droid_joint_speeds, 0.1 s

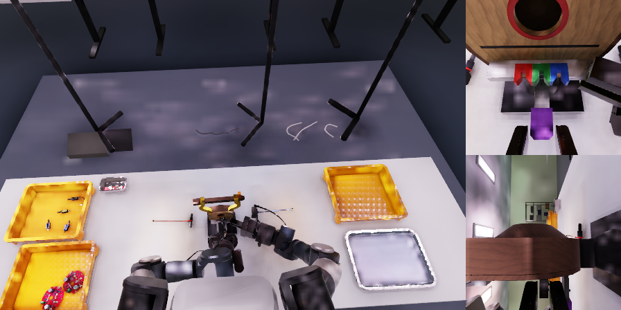R joints -44 -36 62 -54 168 54 -154, 369 -32 114, 41 91 1, 0 0 -100, 8. L joints -46 22 -71 -108 -18 93 4, 315 12 97, 70 3 -72, 2 -100 -2, 21. Camera -98 -22 1317, 57 -2 -82, -5 -100 -1

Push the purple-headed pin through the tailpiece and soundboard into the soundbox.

[-0.01, 0.03, 0.00, 0.06, 0.00, 0.04, 0.00, 0.54, 0.00, 0.01, 0.04, 0.03, 0.01, -0.05, 0.02, 1.00]
